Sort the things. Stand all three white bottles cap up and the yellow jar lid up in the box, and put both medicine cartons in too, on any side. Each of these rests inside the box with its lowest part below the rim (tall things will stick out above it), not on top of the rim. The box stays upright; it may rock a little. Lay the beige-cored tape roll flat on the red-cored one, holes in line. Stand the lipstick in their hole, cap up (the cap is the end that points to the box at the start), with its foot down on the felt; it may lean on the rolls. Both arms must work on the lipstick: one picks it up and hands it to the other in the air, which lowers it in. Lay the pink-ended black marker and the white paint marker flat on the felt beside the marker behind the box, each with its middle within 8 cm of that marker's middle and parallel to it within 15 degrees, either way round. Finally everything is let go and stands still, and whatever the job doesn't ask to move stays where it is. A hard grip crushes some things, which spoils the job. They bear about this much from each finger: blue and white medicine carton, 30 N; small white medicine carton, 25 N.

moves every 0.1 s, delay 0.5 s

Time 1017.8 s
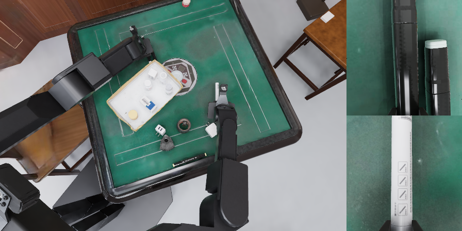C575 R549719323503586551600500494014e539643229 L469727391519593532592472526016e410662326

L502500499
hold
hold
hold
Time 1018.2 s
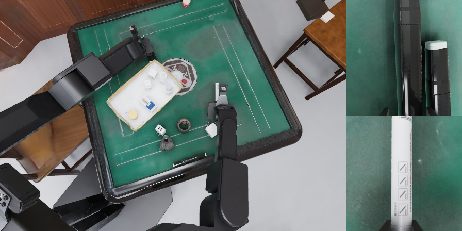C575 R549719323503586551600500494014e539643229 L469727391519593533592472526026e410662326

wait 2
R496495501500500494500 L495496503500500501500
R492491502500500488500 L491491506501500502500
R479488506502496486500 L492488509
R473489510502495484500 L495485510503500501500
R473489509502495484500 L491485510
R475490509502495484500 L491484510
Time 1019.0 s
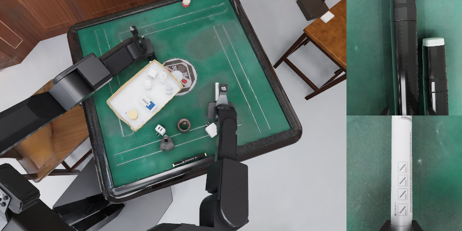C575 R550719323505586551600498493014e539643229 L470727391519593532592472526026e410662326

R476489509502496483500 L494480510503500500500
R474489512502495483500 L496477508503501499500
R471490514502494485500 L506475499503504495508
R474490513502495485500e490506516 L513476491502506491508
